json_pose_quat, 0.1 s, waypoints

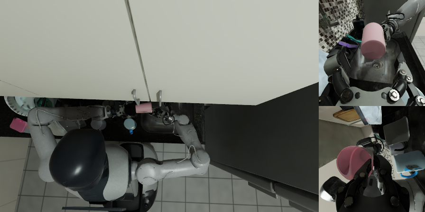R 374 -221 318, 34 94 4, -27 13 -95, 5. L 366 -116 361, 16 -99 0, -98 -16 -7, 95. Camera 158 -301 1424, 22 1 -98, 4 -100 0
{"right": {"position": [0.374, -0.221, 0.318], "rotation": [0.720, -0.657, 0.222, -0.018], "gripper": 0.005}, "left": {"position": [0.366, -0.116, 0.361], "rotation": [0.436, 0.523, -0.478, 0.555], "gripper": 0.095}}

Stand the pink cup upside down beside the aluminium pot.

{"right": {"gripper": 0.000}, "left": {"position": [0.369, -0.142, 0.362], "rotation": [0.435, 0.529, -0.474, 0.554], "gripper": 0.094}}
